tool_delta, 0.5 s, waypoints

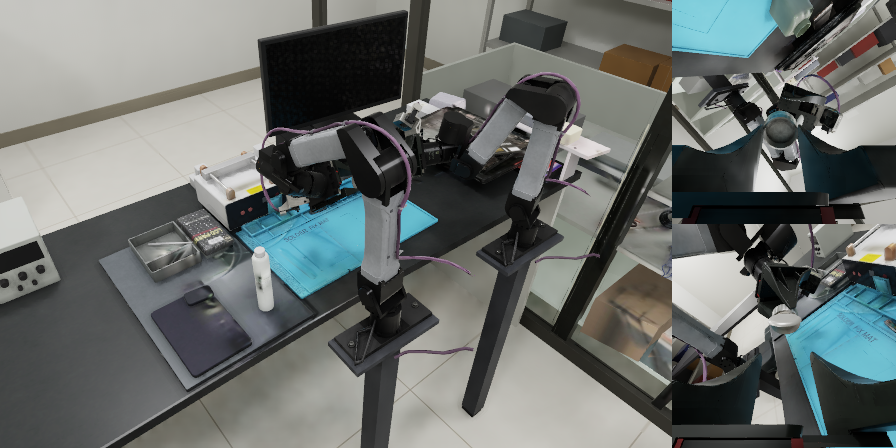R 123 662 1020, -92 -7 -38, -35 56 75, 61. L 40 661 987, 60 52 61, -27 -60 76, 42. Camera 846, 0 62 78, 100 0 0

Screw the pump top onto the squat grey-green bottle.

R502501564500502497499 L500500500500500500458
